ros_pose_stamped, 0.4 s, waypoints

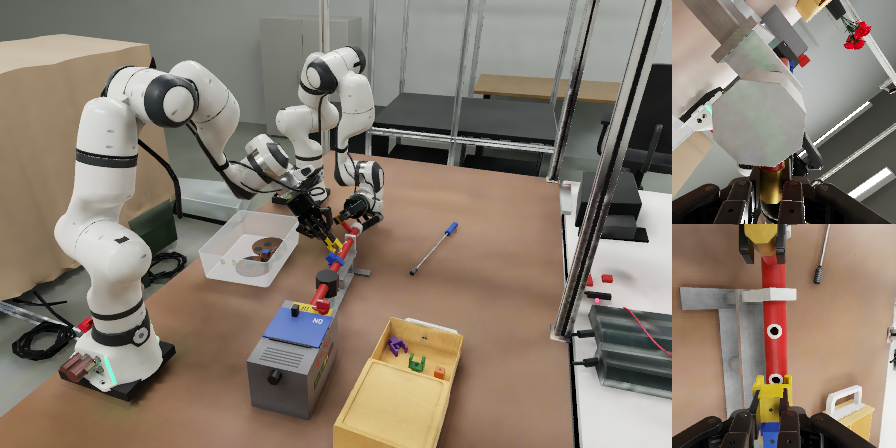R 304 -9 169, 64 2 -77, 77 6 64, 20. L 291 120 173, -6 -99 13, 76 4 65, 21. Camera 767 -1175 890, -31 83 -47, 94 35 0
right_pose: {position: {x: 0.3041, y: -0.0093, z: 0.1692}, orientation: {x: 0.643, y: 0.687, z: 0.241, w: 0.239}}
right_gripper: {position: 0.0203}
left_pose: {position: {x: 0.2909, y: 0.1202, z: 0.1731}, orientation: {x: 0.608, y: 0.258, z: -0.333, w: 0.673}}
left_gripper: {position: 0.0213}

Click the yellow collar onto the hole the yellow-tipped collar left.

right_pose: {position: {x: 0.3136, y: -0.0085, z: 0.1591}, orientation: {x: 0.643, y: 0.687, z: 0.242, w: 0.238}}
right_gripper: {position: 0.0000}
left_pose: {position: {x: 0.2911, y: 0.1202, z: 0.1732}, orientation: {x: 0.607, y: 0.258, z: -0.333, w: 0.674}}
left_gripper: {position: 0.0004}
